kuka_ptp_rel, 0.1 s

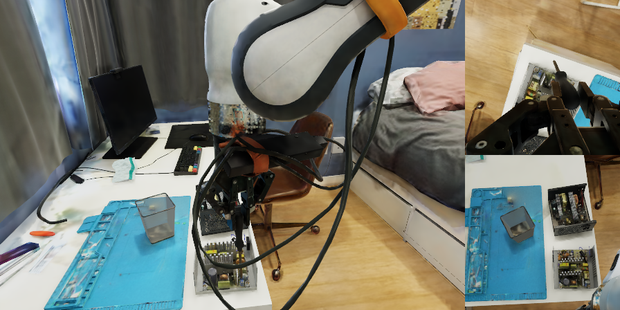R joints 40 -13 0 -142 -1 130 41, 344 289 242, 0 0 -100, 0 100 0, 21. Camera -1 456 535, 83 -38 -40, -43 -90 -2

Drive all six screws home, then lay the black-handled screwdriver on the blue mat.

PTP_REL {A1 0.05, A2 0.01, A3 -0.05, A4 0.01, A5 -0.03, A6 0.01, A7 0.04}
GRIP(0.3)
